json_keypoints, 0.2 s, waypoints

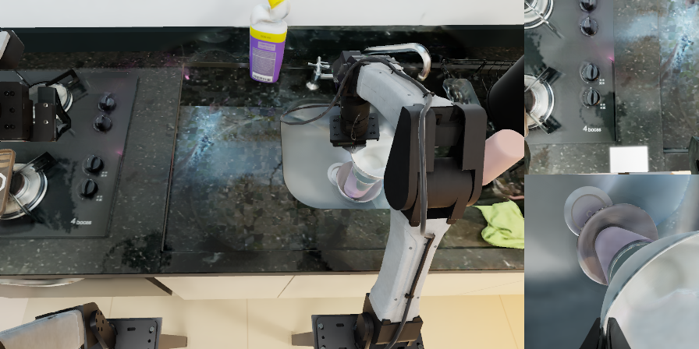R 402 -268 210, -3 -25 -97, -9 -96 26, 4. L 277 295 474, 46 -1 -89, 0 -100 1, 98. Camera -5 -8 870, 45 -6 -89, -2 -100 5
{"right": {"points": [405.4, -237.4, 325.8, 402.9, -256.2, 206.7, 400.6, -279.5, 212.9]}, "left": {"points": [221.5, 295.9, 580.0, 277.5, 235.8, 474.4, 277.1, 354.0, 473.0]}}

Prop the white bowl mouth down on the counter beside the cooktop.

{"right": {"points": [405.0, -236.4, 326.6, 402.2, -255.8, 207.8, 400.3, -275.1, 212.6]}, "left": {"points": [221.6, 295.9, 580.0, 277.5, 235.8, 474.4, 277.1, 354.0, 473.1]}}
